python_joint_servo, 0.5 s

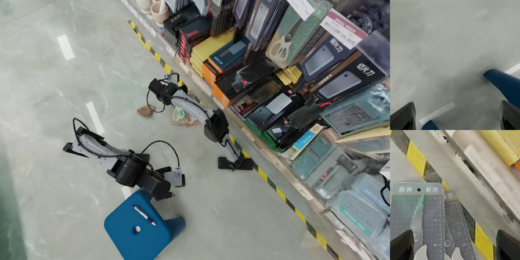R joints 55 126 123 -69 43 41, 372 23 188, 69 -20 -70, 0 -96 27, 69. L joints -115 81 89 -71 -1 -38, -133 13 255, -18 -42 -89, -95 -17 27, 72. Camera -108 -102 957, 31 4 -95, 5 -100 -3
right.servo_j([0.961, 2.196, 2.151, -1.199, 0.745, 0.718])
right.gripper.move(0.069)
left.servo_j([-2.000, 1.414, 1.561, -1.237, -0.014, -0.658])
left.gripper.move(0.072)

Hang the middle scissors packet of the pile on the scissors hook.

right.servo_j([0.901, 2.417, 2.250, -1.137, 0.466, 0.740])
right.gripper.move(0.072)
left.servo_j([-2.003, 1.397, 1.572, -1.237, -0.017, -0.658])
